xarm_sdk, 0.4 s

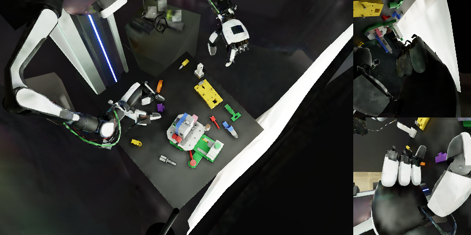R 382 -58 92, 51 39 -76, 58 -82 -4, 47, tips 35 111 71, 39 38 77, 22 74 5, 36 74 -9, 47 74 -25. L 419 240 146, 8 -88 -46, 98 -2 21, 59, tips 43 -115 77, 41 -30 81, 28 -73 16, 41 -70 3, 56 -67 -11. Camera 691 -271 1244, -19 19 -96, 70 71 0
right.set_servo_cartesian([381.9, -58.5, 91.7, -177.2, -40.1, 33.4])
right.set_gripper_position(429)
right.move_thumb(35.3, 110.9, 70.9)
right.move_index(39.2, 38.4, 77.0)
right.move_middle(21.7, 74.2, 4.8)
right.move_ring(36.2, 73.7, -9.3)
right.move_little(47.1, 74.0, -25.0)
left.set_servo_cartesian([418.8, 239.7, 146.0, 155.0, 59.5, 66.7])
left.set_gripper_position(529)
left.move_thumb(42.8, -114.7, 77.0)
left.move_index(41.4, -29.6, 80.6)
left.move_middle(27.9, -72.7, 16.4)
left.move_ring(41.3, -70.2, 2.7)
left.move_little(55.8, -67.4, -11.5)

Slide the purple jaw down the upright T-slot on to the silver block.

right.set_servo_cartesian([358.4, -61.4, 57.2, -180.2, -30.4, 52.6])
right.set_gripper_position(490)
right.move_thumb(35.3, 110.5, 70.9)
right.move_index(39.2, 38.2, 77.0)
left.set_servo_cartesian([418.7, 239.4, 145.9, 155.1, 59.5, 66.8])
left.set_gripper_position(557)
left.move_thumb(42.9, -114.1, 77.0)
left.move_index(41.4, -29.9, 80.6)
